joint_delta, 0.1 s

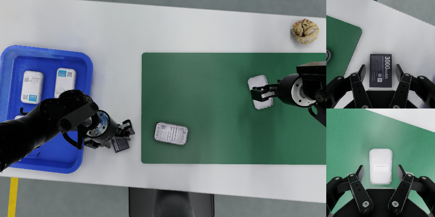R joints 62 -20 -24 47 -69 29 -1, 392 -266 61, 17 6 -98, 32 -95 0, 74. L joints -65 1 54 -50 -14 -33 23, 204 175 14, -39 -16 -91, -39 92 0, 67. Camera 307 31 695, 1 1 -100, 4 -100 -1

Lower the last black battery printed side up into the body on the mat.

R500500500500500500500501 L499500500498500500501497
